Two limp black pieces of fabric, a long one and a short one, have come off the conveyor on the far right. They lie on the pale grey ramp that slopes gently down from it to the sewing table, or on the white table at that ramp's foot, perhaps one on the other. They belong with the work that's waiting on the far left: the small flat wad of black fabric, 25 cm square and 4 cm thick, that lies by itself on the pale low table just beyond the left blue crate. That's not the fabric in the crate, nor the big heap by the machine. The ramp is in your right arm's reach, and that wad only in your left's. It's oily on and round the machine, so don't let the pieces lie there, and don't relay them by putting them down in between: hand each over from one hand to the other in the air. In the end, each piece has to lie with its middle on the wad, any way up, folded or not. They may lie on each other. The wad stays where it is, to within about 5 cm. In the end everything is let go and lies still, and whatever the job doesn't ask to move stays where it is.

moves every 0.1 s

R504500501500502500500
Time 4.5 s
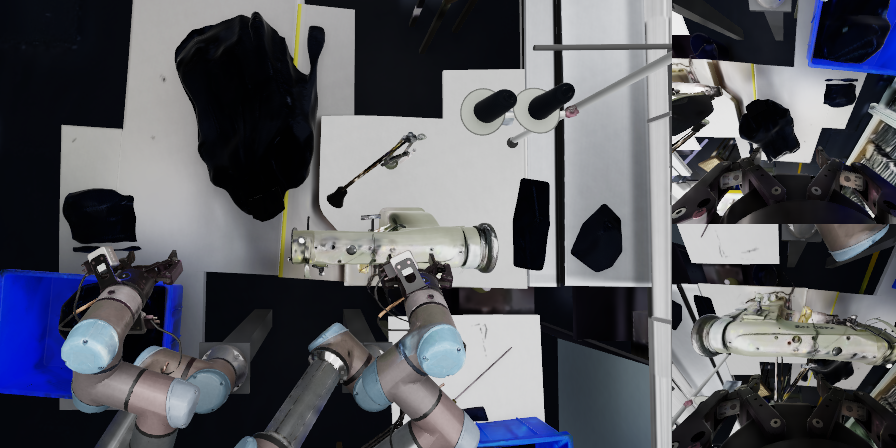C588 R548742241500587549400501499088 L404744243499587549400499499087

R517499503499507501500
R537498506498516502500
R562497508496526503500
R587495509496537504500
R610495506495546505500
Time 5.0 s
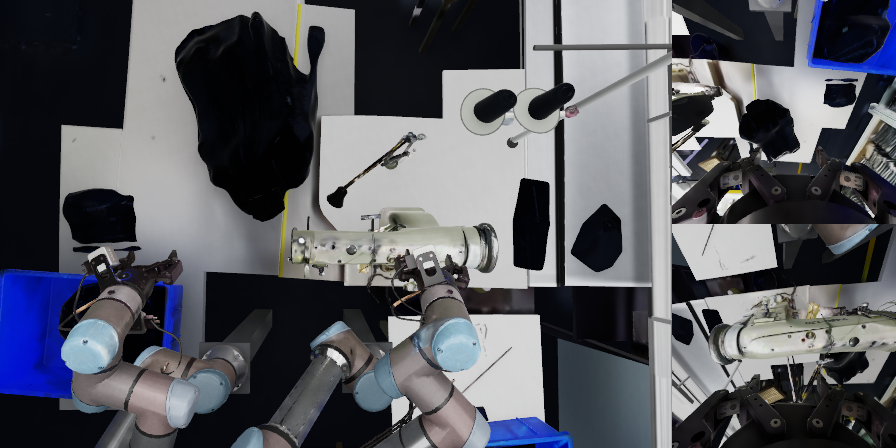C588 R561741242507589546402498518088 L404744243499587549400499499087

R629495501496554506500
R605497499497544504500
R615498492498548504500
R623499485498551504500
R637500475499557503500
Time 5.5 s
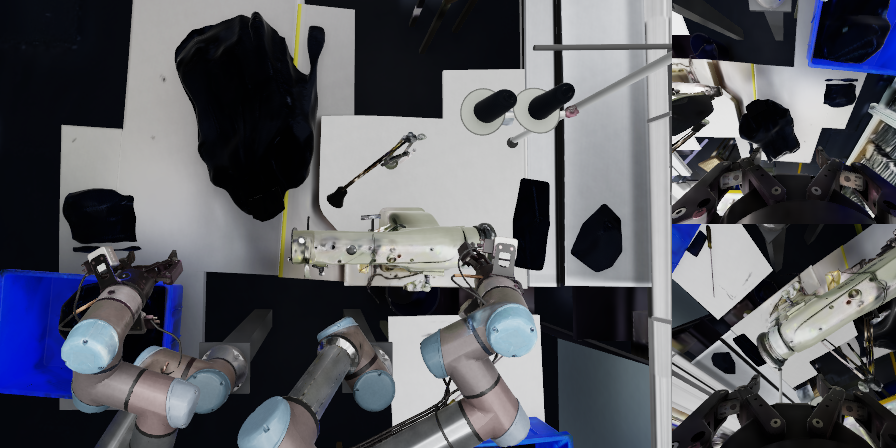C588 R596741240523591535423495564088 L404744243499587549400499499087

R611501478500546503500
R614502470500548502500
R612503464501548501500
R613505458502549500500
R608505455502547500500
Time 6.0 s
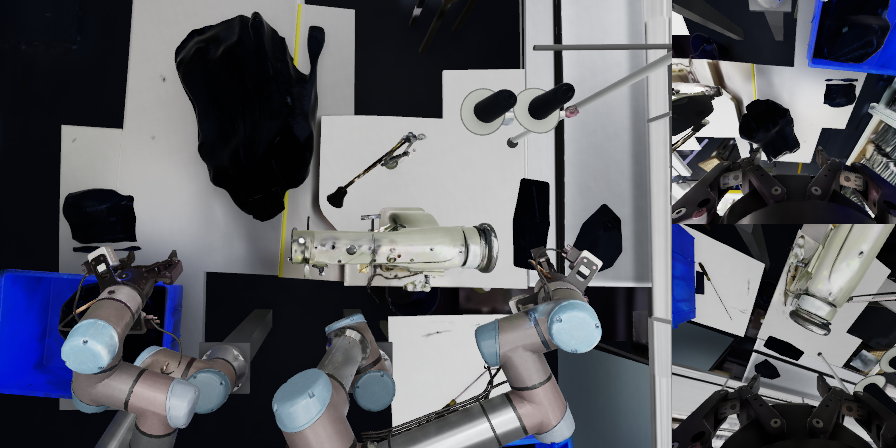C588 R627741231534591521461493592088 L404744243499587549400499499087

R593505458502541499500
R570504466502531499500
R546503477501520499500
R527502486501512499500
R514501493500506500500
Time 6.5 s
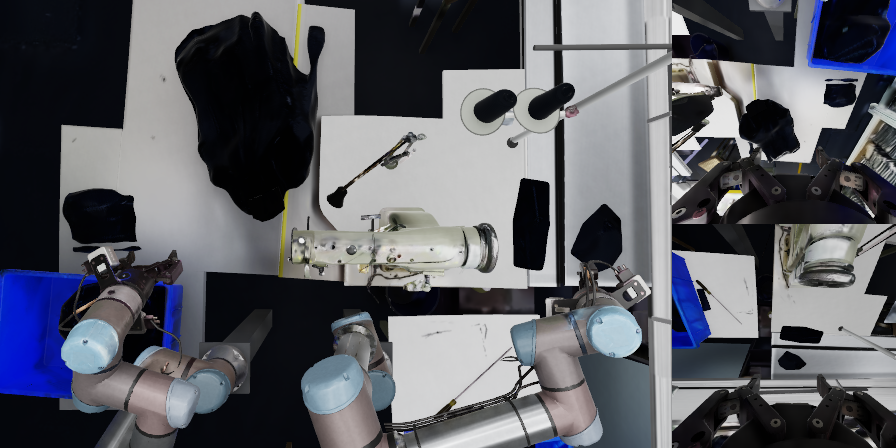C588 R650743220541591510495492600088 L404744243499587549400499499087

R507500496500503500500
R504499498
R502499499
hold
hold
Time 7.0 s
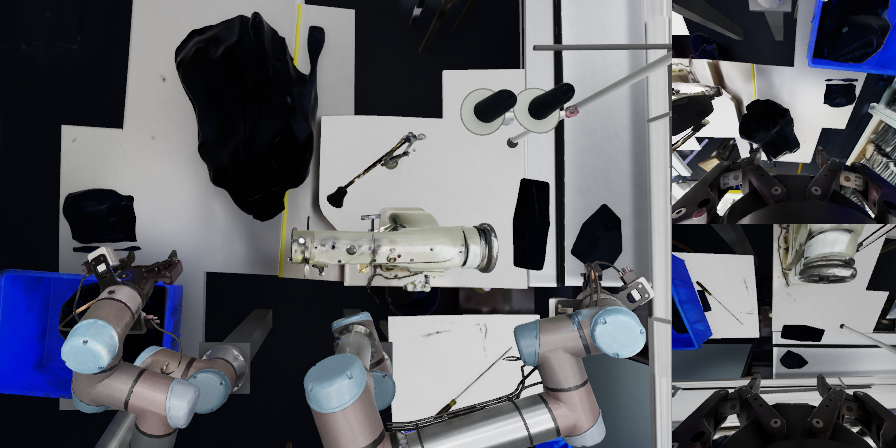C588 R651743219541591509497492600088 L404744243499587549400499499087

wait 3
R505507502
R518526507500501503500
R537556513499502506500
R556594519498504511500
R571633523498505515500
R559615519498504513500
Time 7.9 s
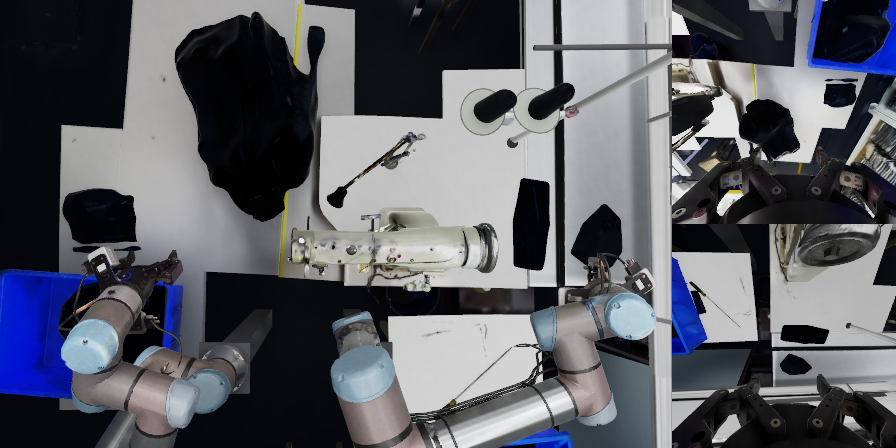C588 R661757222535593507499492600088 L404744243499587549400499499087

R560642519498505515500
R542608513498504511500
R542638512498505513500
R530607508498504510500
R529639506498505513500
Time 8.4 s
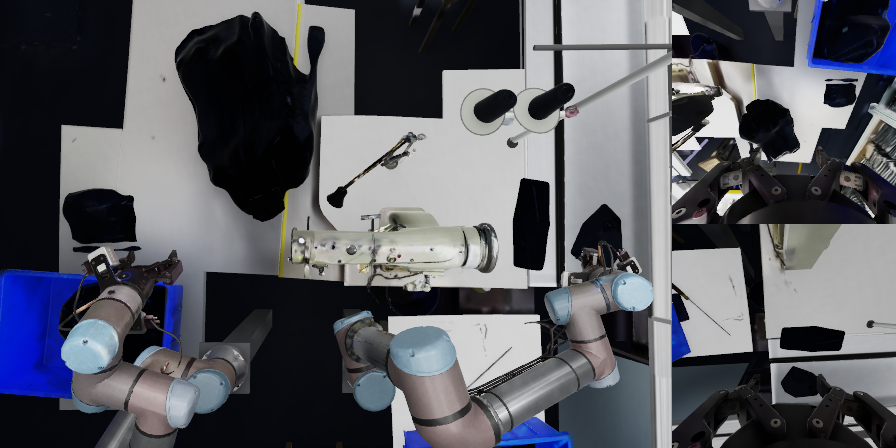C588 R678798226522598504505495600088 L404744243499587549400499499087

R519608504498504510500
R516636501498505513500
R509605500498504510500
R504626497498505512500
R498634495498505512500
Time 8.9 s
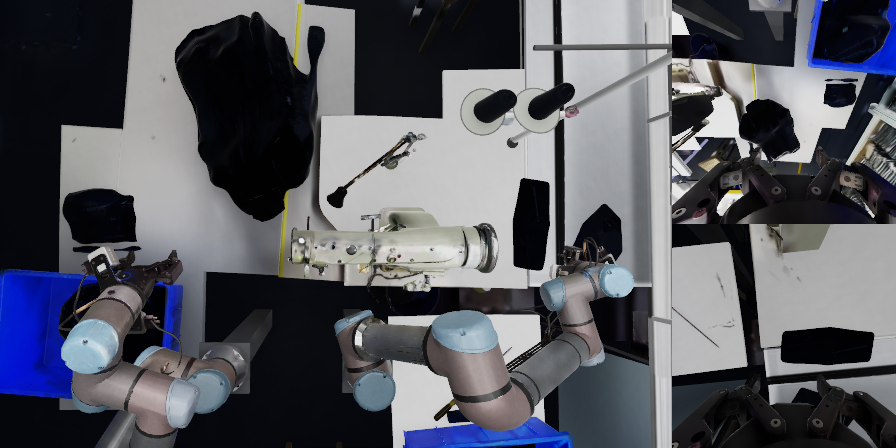C588 R683830227511599502510497599088 L404744243499587549400499499087

R496609495498504510500
R492604494498504509500
R491580495499503507500
R492556496499502505500
R494535497500502504500
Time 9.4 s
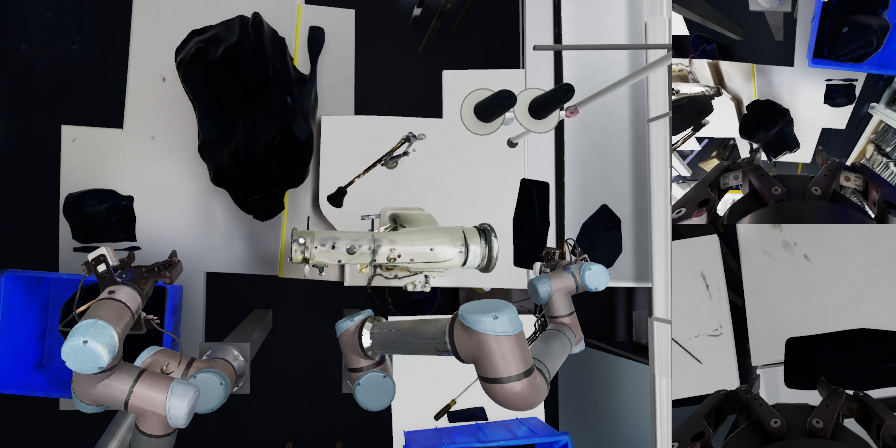C588 R682861225502600500514500599088 L404744243499587549400499499087

R496520498
R498510499
R499505500
R499503500
hold
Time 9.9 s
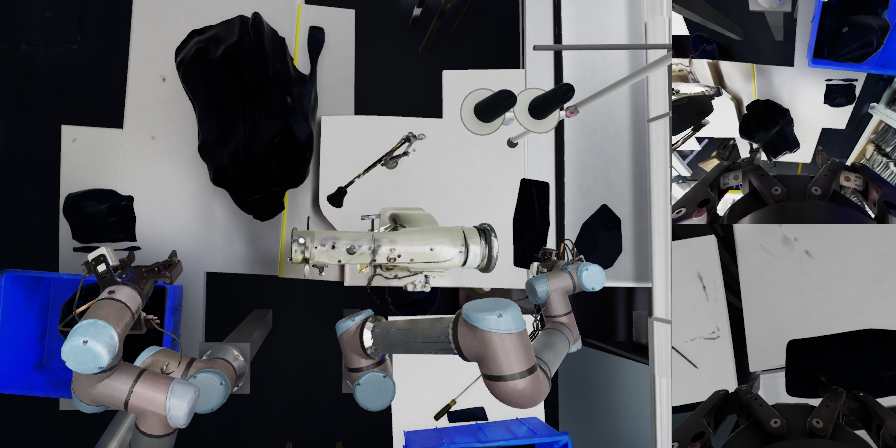C588 R681866225500600500515500599088 L404744243499587549400499499087

hold
hold
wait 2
R500500500499499499460
R499501500499499499460
R499502500499499500460
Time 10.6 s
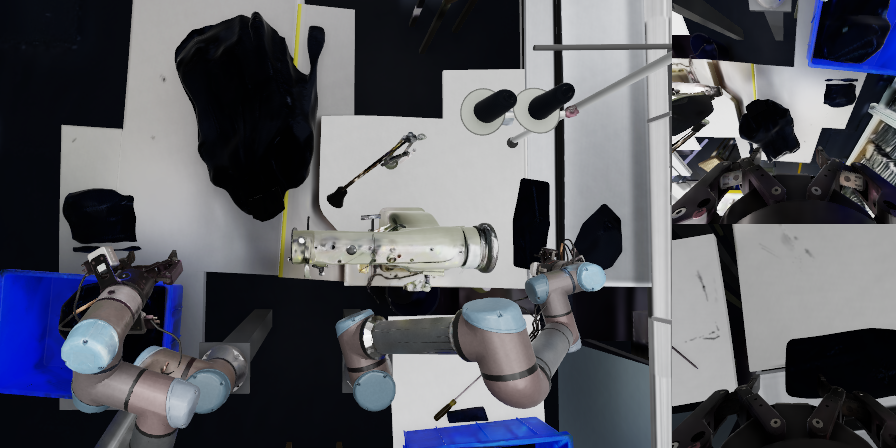C588 R681866225500600500515500599084 L404744243499587549400499499087

R499503500
R499504500500500500463
R499504500500500500478
R499504500500500500493
R499504500
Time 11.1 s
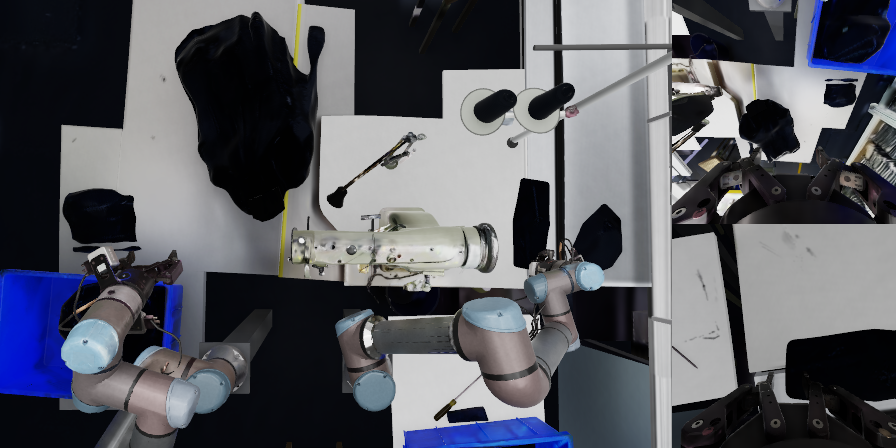C588 R681867225500600500515500599047 L404744243499587549400499499087

R499504500
R499504500
R499505500
R499505500
R500505500
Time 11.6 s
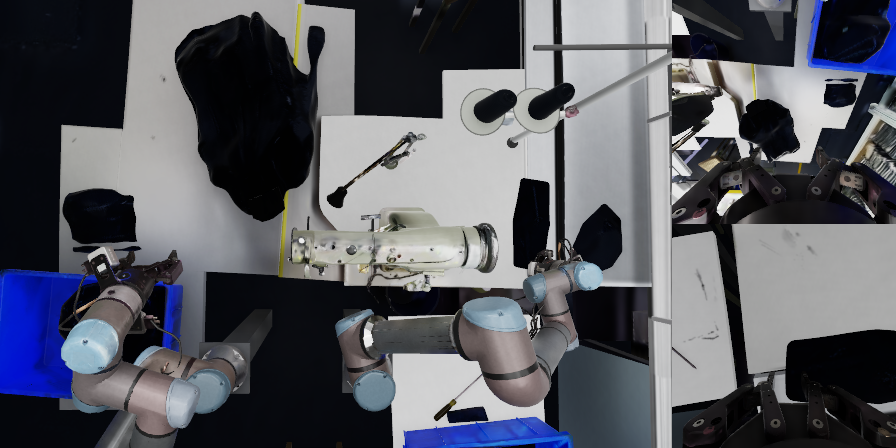C588 R681868225500600500515500599044 L404744243499587549400499499087

R500505500
R500505500
R500504500
R500504500
R500504500
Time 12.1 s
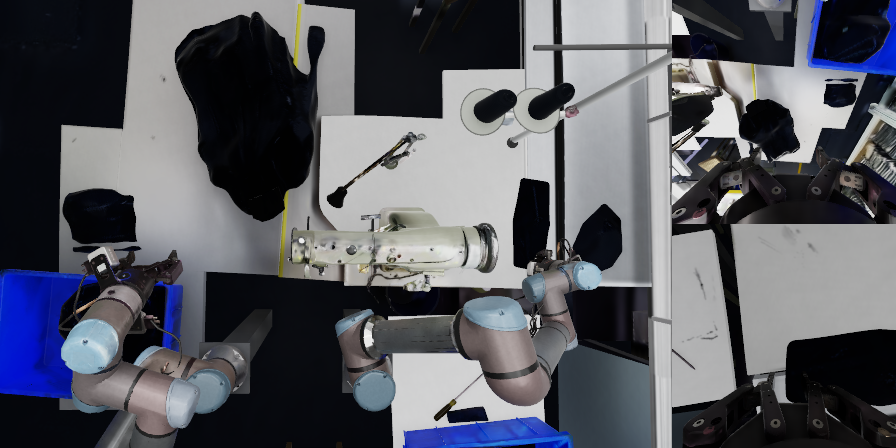C588 R681869225500600500515500599044 L404744243499587549400499499087

R499505500
R499505500
R499505500
R499505500
R500500500
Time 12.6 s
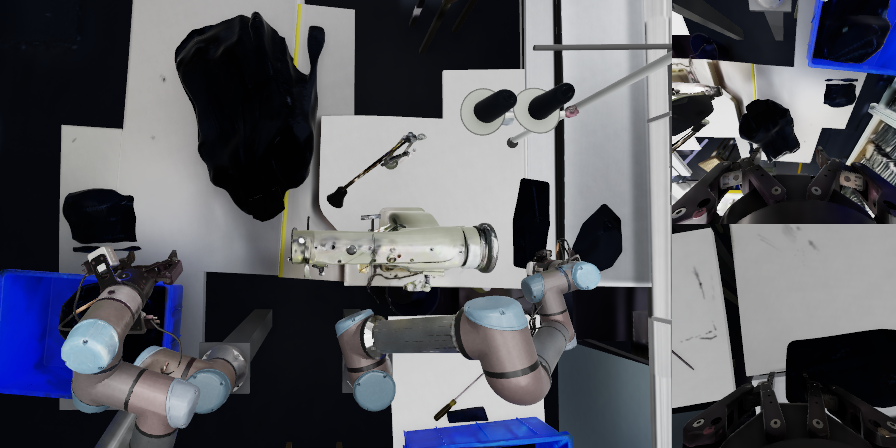C588 R681870225500600500515500599044 L404744243499587549400499499087

R500500500
R500499500
hold
R500499500500500500460
R500499500500500500460
R500499500500500500460
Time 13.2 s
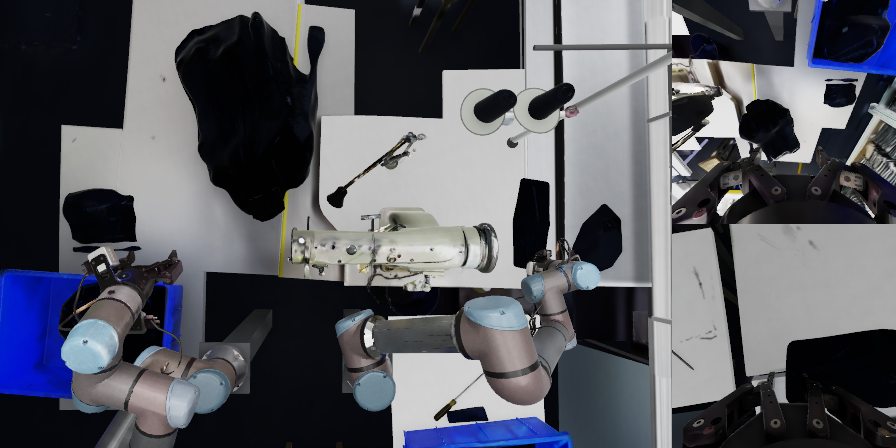C588 R681870225500600500515500599041 L404744243499587549400499499087

hold
R499500498500500500462
R499498499499500501477
R498496501500500501490
R498496501500500501491
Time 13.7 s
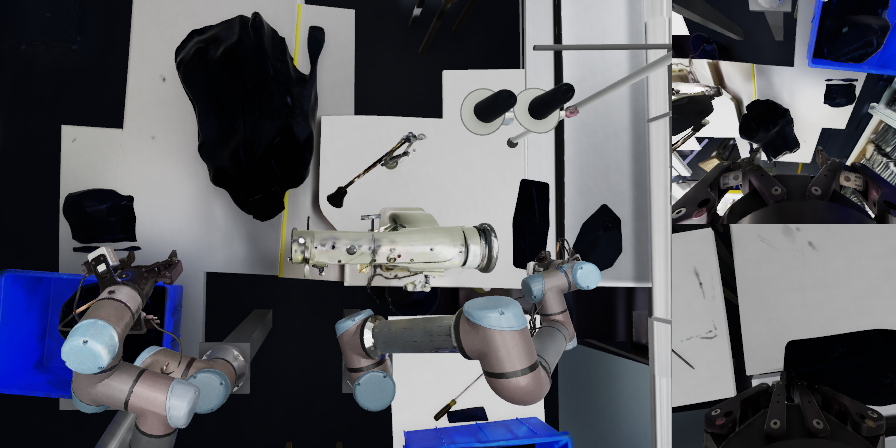C588 R681870225500600500515500599009 L404744243499587549400499499087

R499497501500500500491
R500497501
R501498501
R501498501
hold
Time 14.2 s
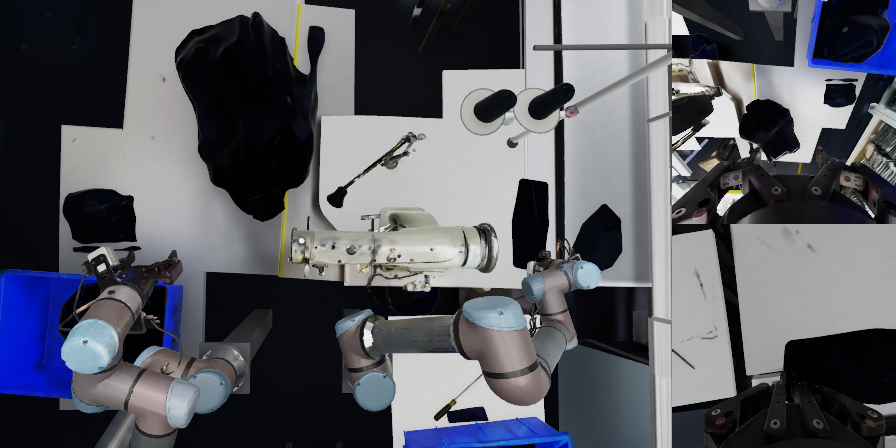C588 R680869225501600500514500599009 L404744243499587549400499499087

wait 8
R500491499
R500481499
R500461499
R500445500
R500427499
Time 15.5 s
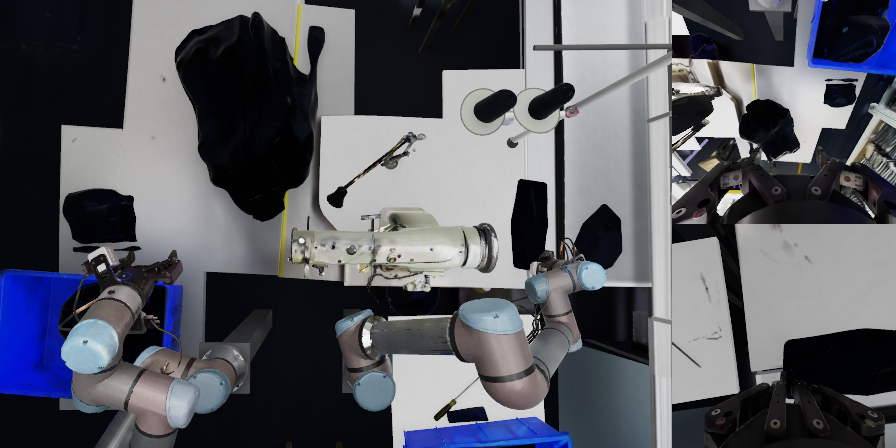C588 R680862225500600500515500599009 L404744243499587549400499499087

R499414499
R495407497
R495426497
R491424495
R484423493500499500492
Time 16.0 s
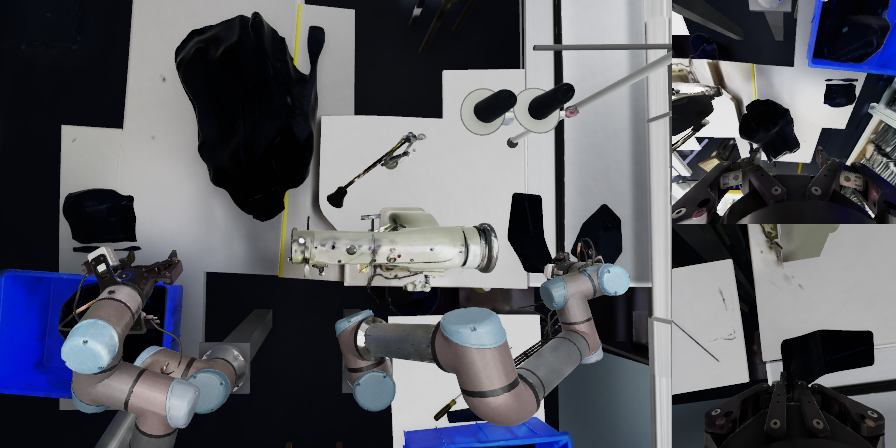C588 R679838225500600500514500599009 L404744243499587549400499499087

R477417490
R467414486500498500492
R472433488
R466434485
R457438482500498500492
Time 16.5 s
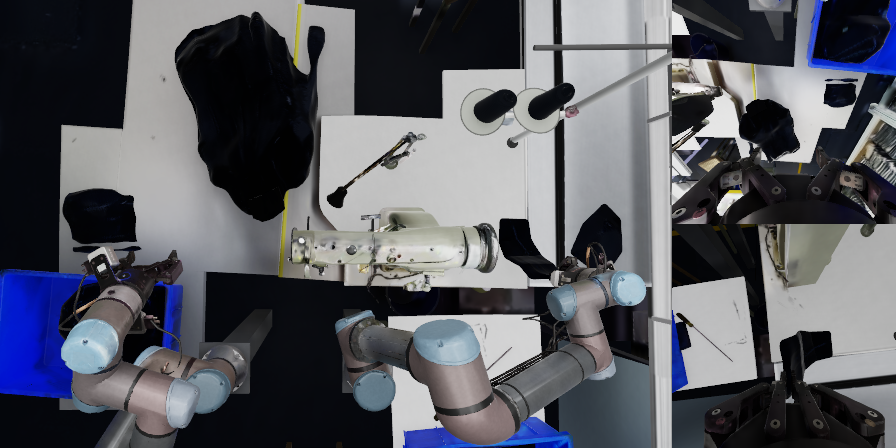C588 R670815222500600500513500599009 L404744243499587549400499499087

R448435478500497500492
R438435474500497501492
R450451479
R446454477500497501492
R441456476500497500492
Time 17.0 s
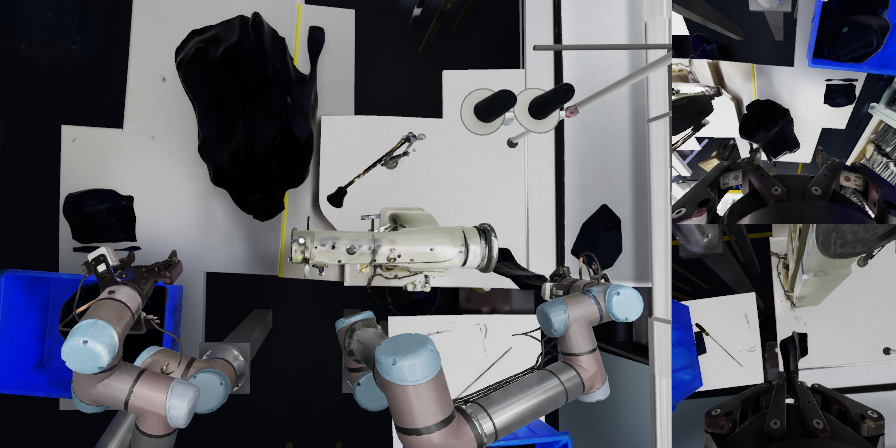C588 R654798216500600500510500599009 L404744243499587549400499499087

R434453473500496500492
R427450470500496500492
R442461476
R440461475
R438460475500497500492
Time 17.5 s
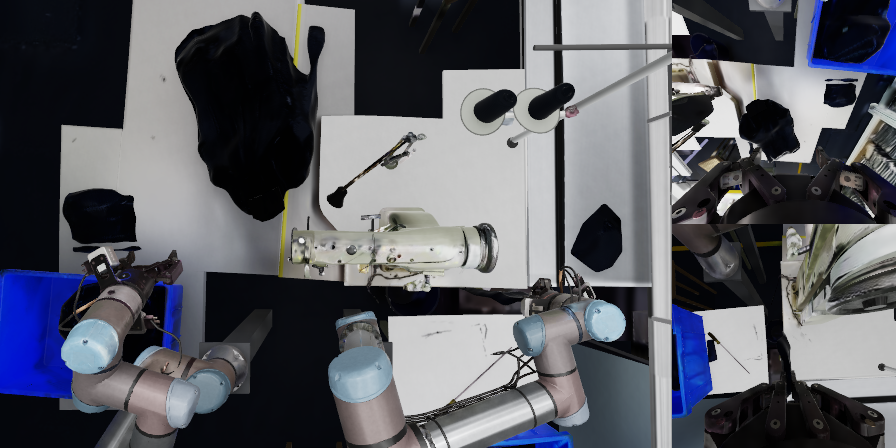C588 R635784209500600500507500600009 L404744243499587549400499499087

R431456473500497500492
R425451472500497500492
R441462479
R439461479500497501492
R436460480
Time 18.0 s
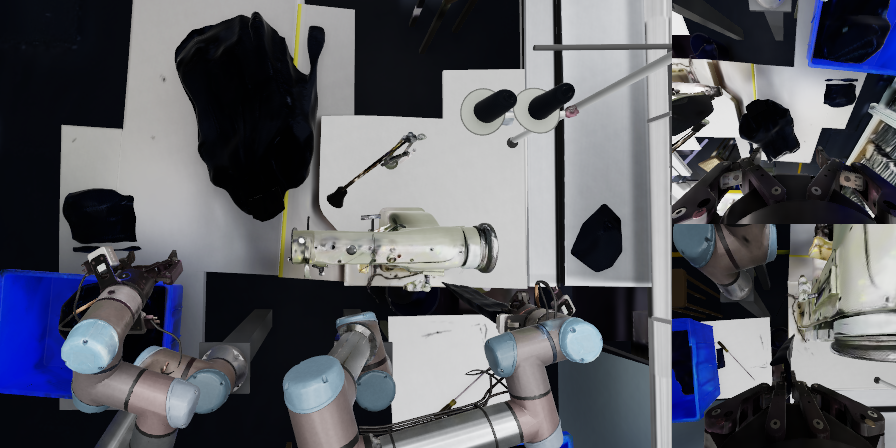C588 R616772203500600500504500600009 L404744243499587549400499499087

R429455480
R423451481500498500492
R439461486
R437459487
R435458488500498500492
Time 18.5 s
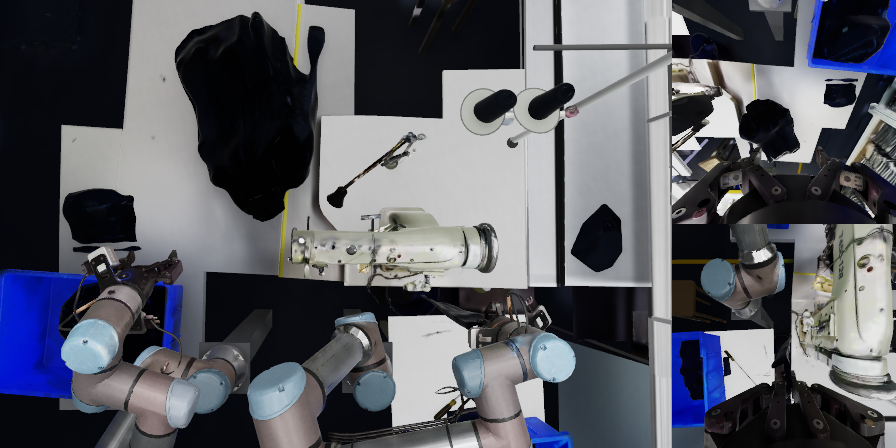C588 R597760199500600500502500600009 L404744243499587549400499499087

R428454489
R421450490
R438461493
R436460494
R433458495
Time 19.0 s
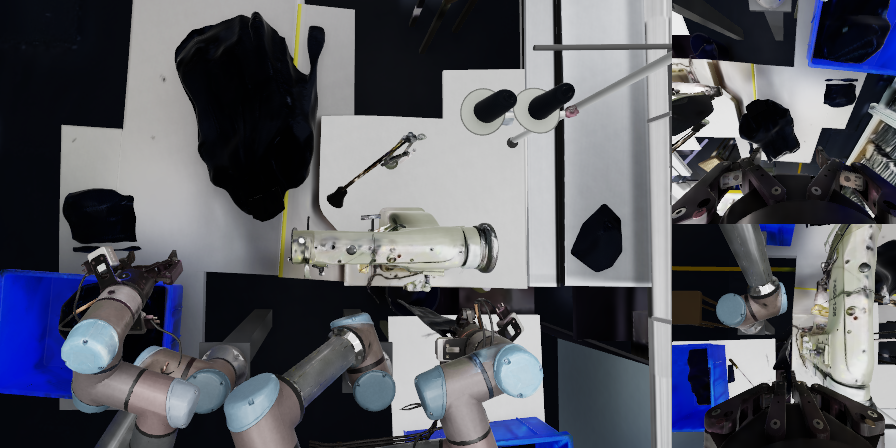C588 R577747197499600500501500600009 L404744243499587549400499499087

R426454496
R441463497
R437461497
R434459498
R427454499
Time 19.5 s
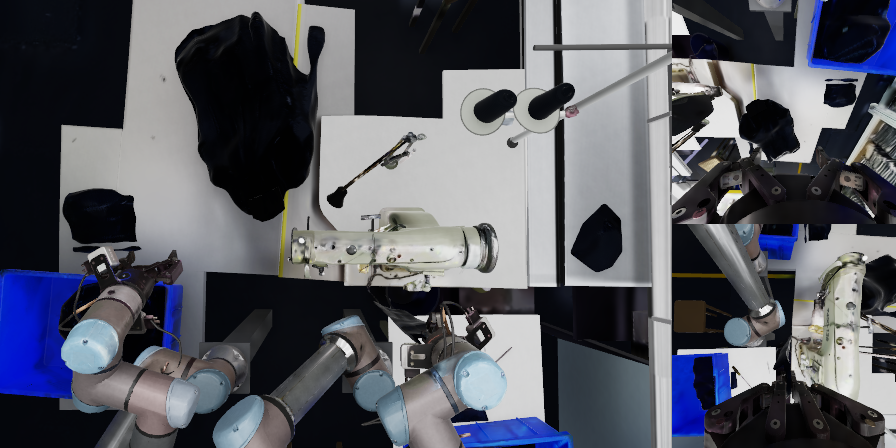C588 R555734197499600500500500600009 L404744243499587549400499499087

R420450500
R437460500
R436460500
R434458501
R427454503
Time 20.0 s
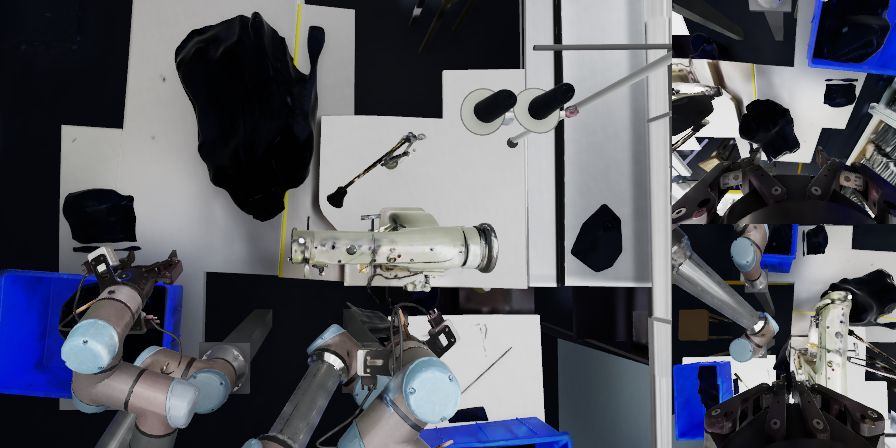C588 R535721198499600500500500600009 L404744243499587549400499499087

R421450504
R438461503
R435460503
R433459504
R426455505
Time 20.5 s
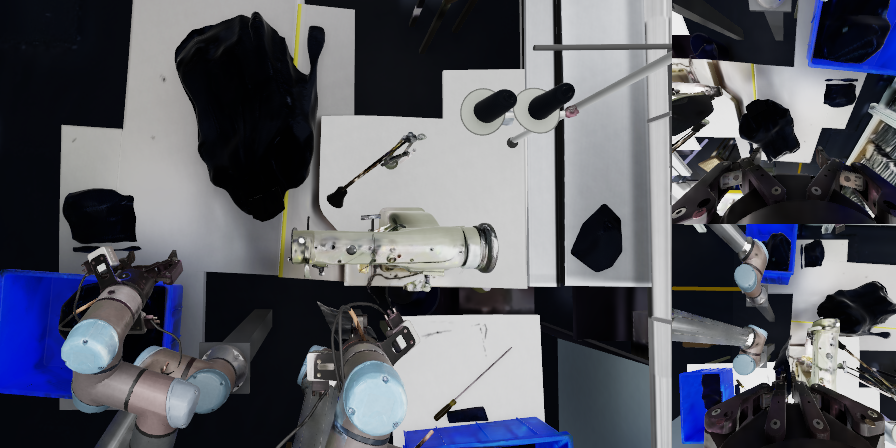C588 R514708201499600500500500600009 L404744243499587549400499499087

R420451507
R437462505
R441465505
R446467504
R452471504
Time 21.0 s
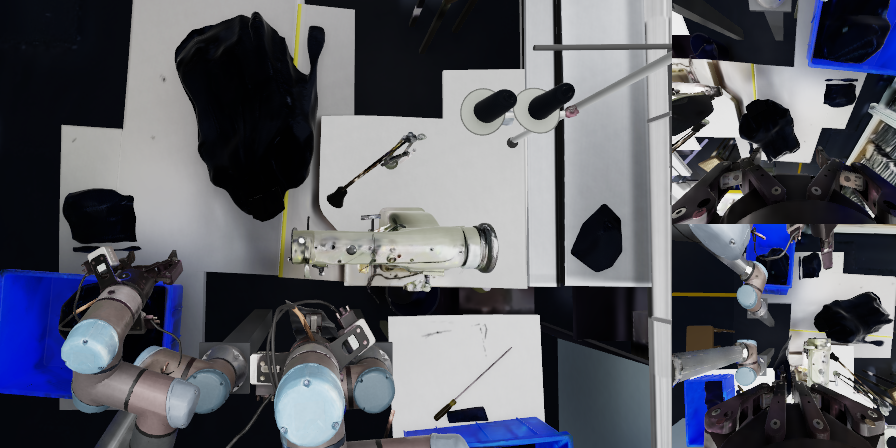C588 R496697203499600500500500600009 L404744243499587549400499499087

R457474503
R470482502
R481488501
R489494501
R495497500
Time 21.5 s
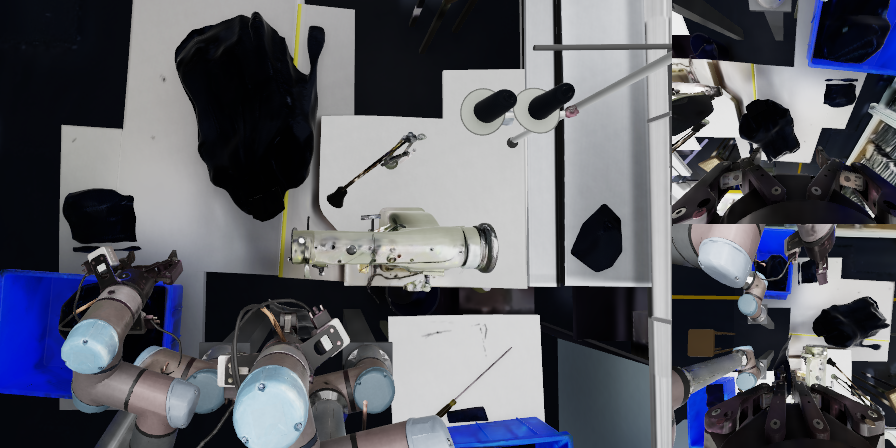C588 R486691204499600500500500600009 L404744243499587549400499499087

R497498500
hold
hold
hold
L502499500500501500500
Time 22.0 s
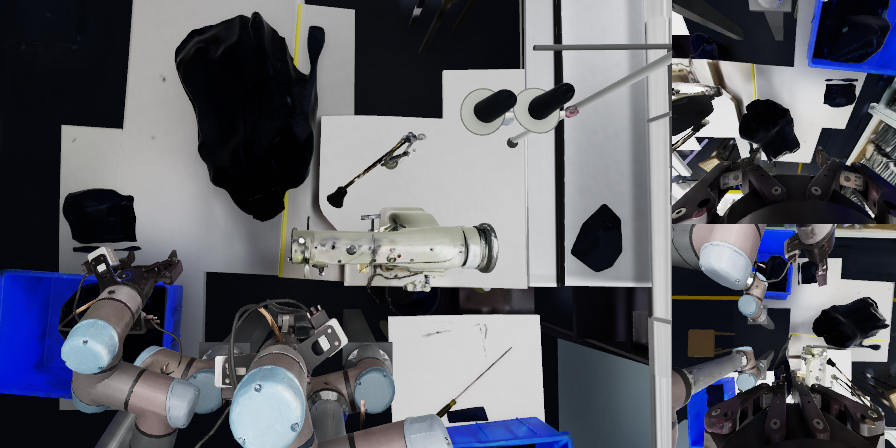C588 R486691204499600500500500600009 L404744243499587548400499499087

L509496498499506500500
L519491496498512499500
L531484492497521498500
L543476488496529497500
L555469483496537497500
L564461477497544496500
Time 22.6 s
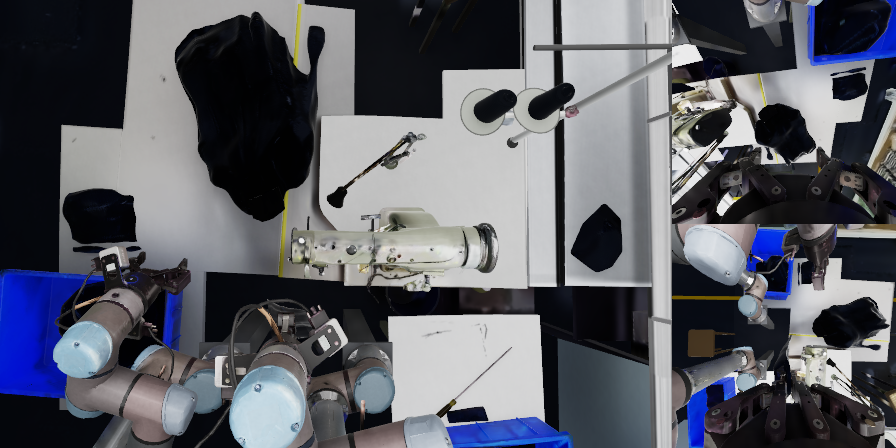C588 R486691204499600500500500600009 L414739240511589544402501522087

L571454471498550494500
L575447464500554493500
L577441458502557491500
L577436452505558490500
L574432447507558488500
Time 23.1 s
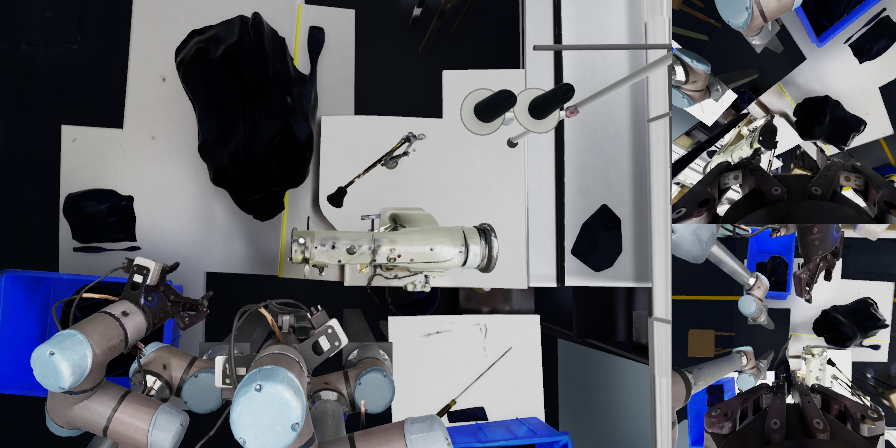C588 R486691204499600500500500600009 L436723228539587530429508570087

L569430444509557487500
L563430443511554486500
L555432444512549485500
L547436447512544485500
L539443453511537486500
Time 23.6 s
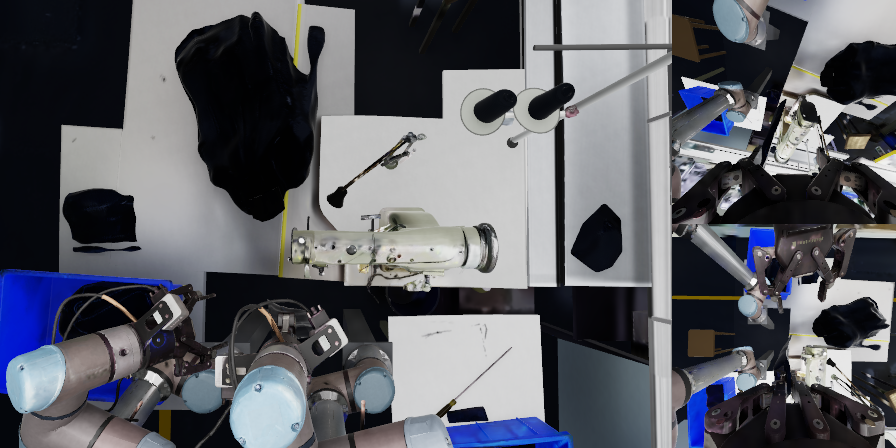C588 R486691204499600500500500600009 L452705213561578512473506596087

L530453461509530488500
L521465471507522491500
L513478481504514494500
L508487489503508497500
L504493494501504499500
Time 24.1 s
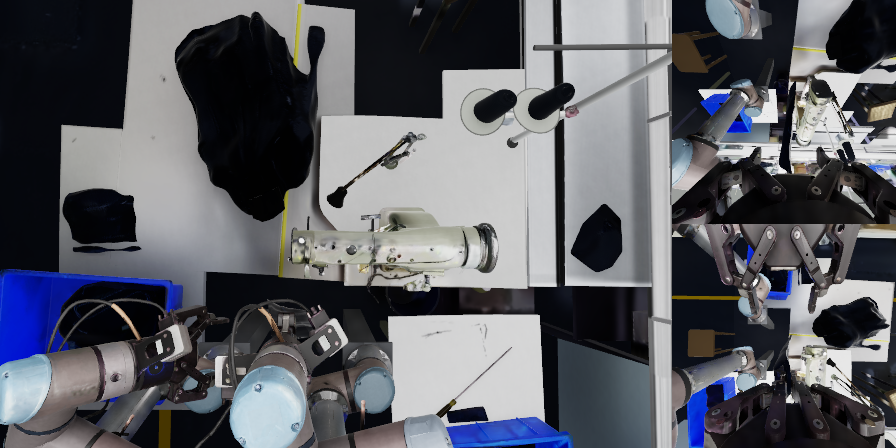C588 R486691204499600500500500600009 L459693202570571500499500600087

L502497497
L501498499
hold
hold
hold
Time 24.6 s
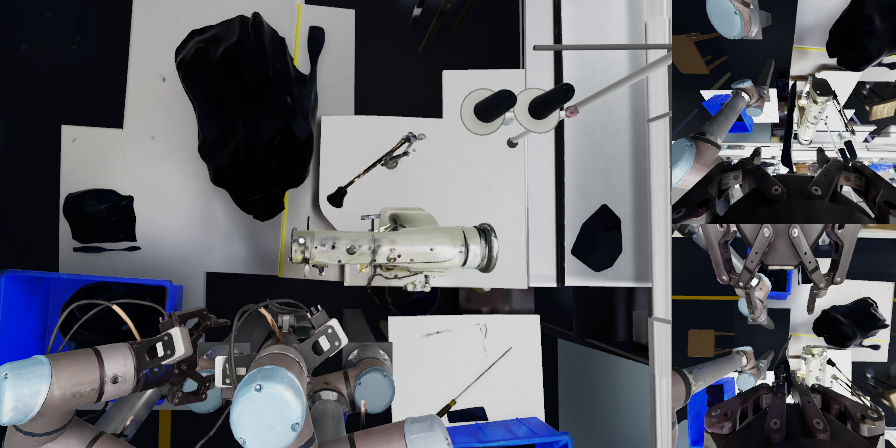C588 R486691204499600500500500600009 L459693202570571500500500600087

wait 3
L504505501
L516517504
L533534506500500501500
L550549506
L562559503
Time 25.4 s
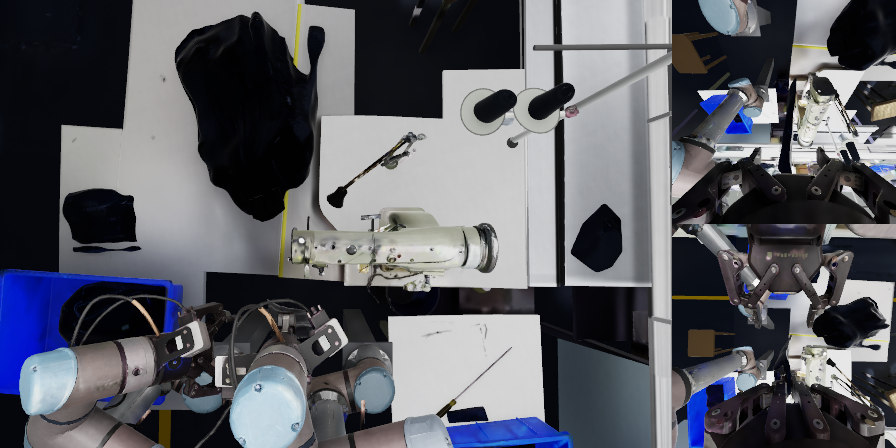C588 R486691204499600500501500600009 L466699203570572499501500600087

L564559498500500499500
L555549495
L539534495
L523521496
L512511497
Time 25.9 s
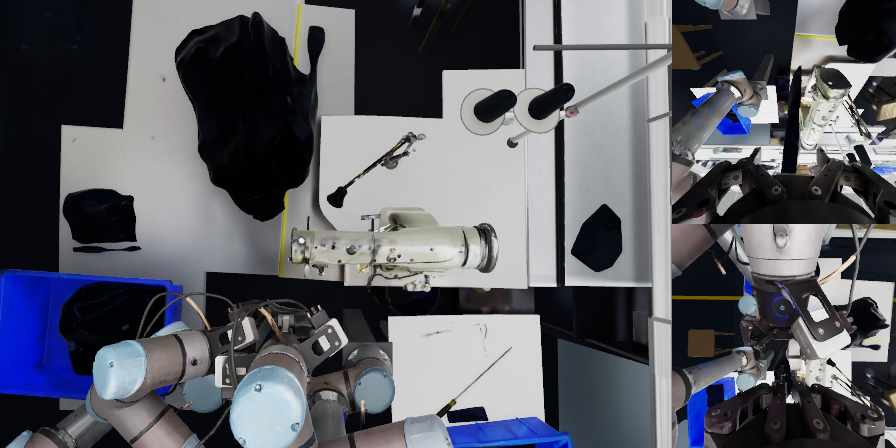C588 R486691204499600500500500600009 L481712202570571499501500600087

L505505498
L502503499
hold
hold
hold
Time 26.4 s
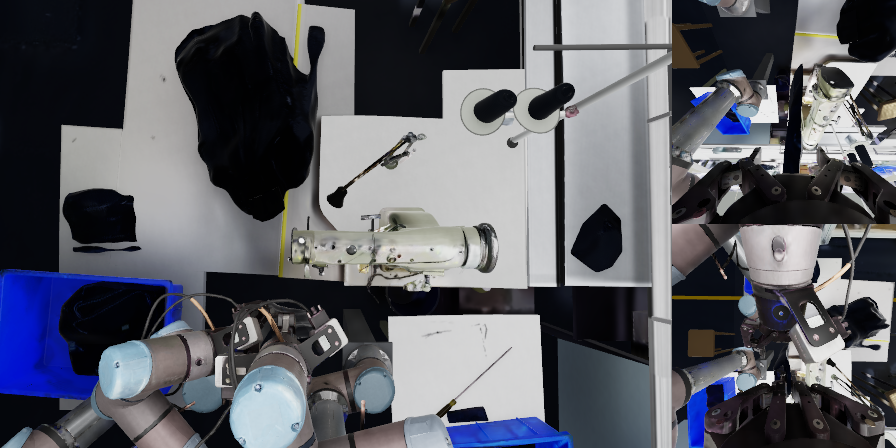C588 R486691204499600500500500600009 L482713202571571499501500600087

L500499500500500500460
L500499500500500500460
L500499500500500500460
hold
L499499500500500500460
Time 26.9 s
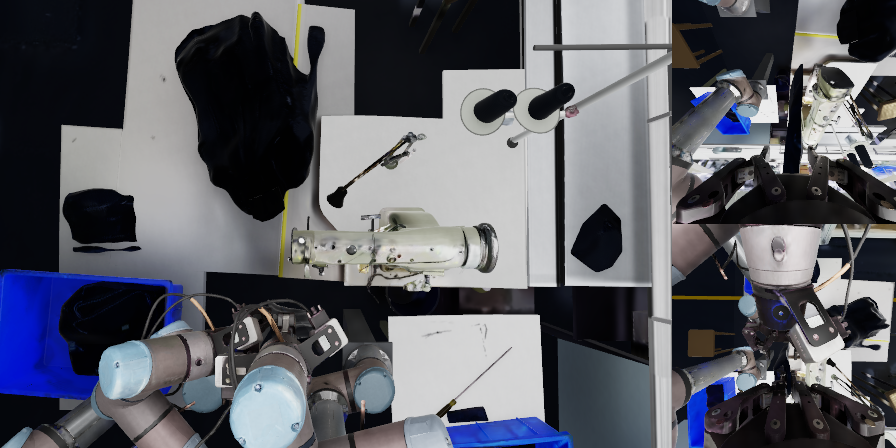C588 R486691204499600500501500600009 L482713201571571499501500600056

L499499500500500500460
L499499500500500500460
L499499500500500500460
L500500500500500500460
L500500500500500500467
